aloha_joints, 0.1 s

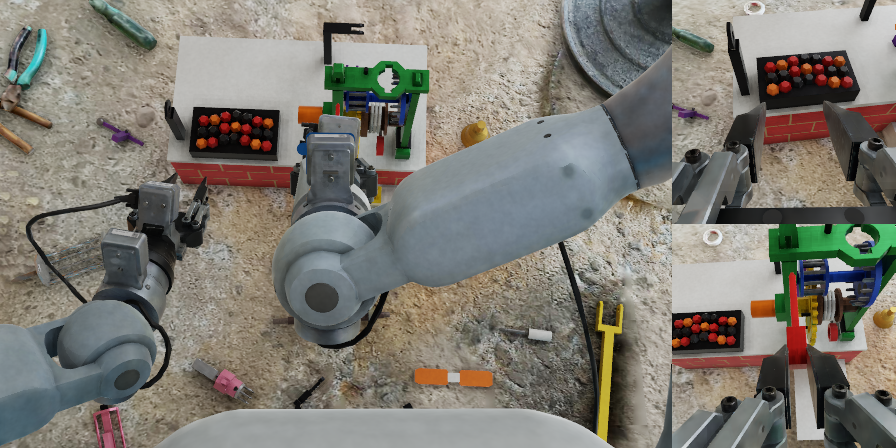R joints 26 76 -86 120 129 29 86, 420 10 354, 64 -3 -77, -4 -100 0, 12. L joints 40 -23 50 -119 -66 -8 -46, 420 203 249, 80 -14 -58, -15 -99 2, 39. Camera 104 12 1201, 26 0 -97, -1 -100 0
[0.697, -0.401, 0.867, -2.085, -1.159, -0.137, -0.810, 0.38, 0.458, 1.319, -1.495, 2.091, 2.252, 0.507, 1.495, 0.12]

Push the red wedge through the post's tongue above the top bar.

[0.697, -0.401, 0.867, -2.085, -1.159, -0.137, -0.810, 0.39, 0.508, 1.334, -1.527, 2.070, 2.310, 0.526, 1.438, 0.00]
